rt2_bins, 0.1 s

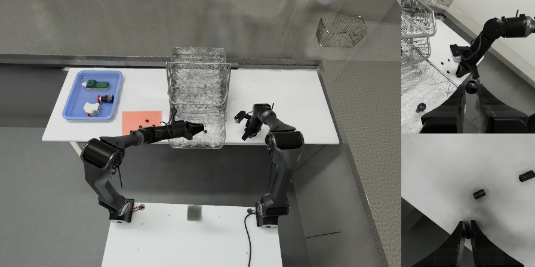R 364 -262 15, 1 1 -100, 74 -67 0, 6. L 305 -18 179, 30 -93 -20, -75 -36 56, 14. Camera -161 -27 978, 48 1 -88, 3 -100 0

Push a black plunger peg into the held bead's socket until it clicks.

0 127 136 145 140 114 122 253 128 128 128 128 128 128 255
